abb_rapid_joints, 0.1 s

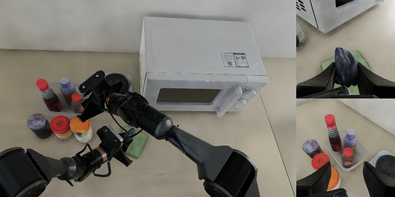R joints 46 104 -86 2 25 -1, 354 97 246, 51 57 -64, 74 -67 -1, 51. L joints -51 111 -32 -2 -44 0, 275 -21 66, 57 -64 -52, -75 -66 0, 29. Camera 0 -4 881, 48 -11 -87, -5 -99 10
T_ROB_R: MoveAbsJ [45.9,104.0,-85.7,1.8,24.6,-0.7], vmax, fine, tool0;
T_ROB_R: g_MoveTo 50.6;
T_ROB_L: MoveAbsJ [-51.0,111.0,-31.9,-1.6,-43.6,0.1], vmax, fine, tool0;
T_ROB_L: g_MoveTo 28.6;

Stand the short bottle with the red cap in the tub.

T_ROB_R: MoveAbsJ [45.7,103.5,-85.3,1.3,23.2,-0.7], vmax, fine, tool0;
T_ROB_R: g_MoveTo 51.0;
T_ROB_L: MoveAbsJ [-51.3,118.0,-33.4,-0.4,-50.2,-0.4], vmax, fine, tool0;
T_ROB_L: g_MoveTo 0.0;
